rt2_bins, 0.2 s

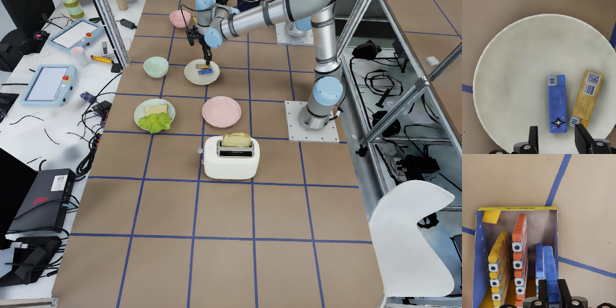R 505 -238 152, 24 9 -97, -35 94 0, 12. L 553 60 97, -1 -1 -100, 29 -96 0, 38. Camera 456 1138 999, -4 -49 -87, -100 -1 5

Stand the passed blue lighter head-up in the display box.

0 129 126 119 128 128 128 255 134 128 121 128 128 128 142
